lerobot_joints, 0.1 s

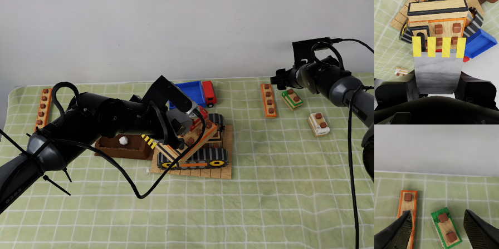R joints 6 119 -87 -21 24 22, 548 -264 111, 64 -5 -77, 5 -99 10, 57. L joints -29 88 -69 -14 39 26, 340 57 208, 43 -42 -80, 74 67 5, 41. Camera 13 -3 711, 54 5 -84, 1 -100 -5
{"right_j1.pos": 5.9, "right_j2.pos": 118.6, "right_j3.pos": -87.5, "right_j4.pos": -20.5, "right_j5.pos": 24.2, "right_j6.pos": 22.1, "right_grip.pos": 57, "left_j1.pos": -28.6, "left_j2.pos": 87.7, "left_j3.pos": -69.1, "left_j4.pos": -14.3, "left_j5.pos": 39.0, "left_j6.pos": 25.9, "left_grip.pos": 41}

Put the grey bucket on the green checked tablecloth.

{"right_j1.pos": 7.4, "right_j2.pos": 122.7, "right_j3.pos": -94.8, "right_j4.pos": -15.2, "right_j5.pos": 34.8, "right_j6.pos": 20.6, "right_grip.pos": 57, "left_j1.pos": -37.0, "left_j2.pos": 85.3, "left_j3.pos": -64.2, "left_j4.pos": -4.4, "left_j5.pos": 28.7, "left_j6.pos": 14.4, "left_grip.pos": 27}
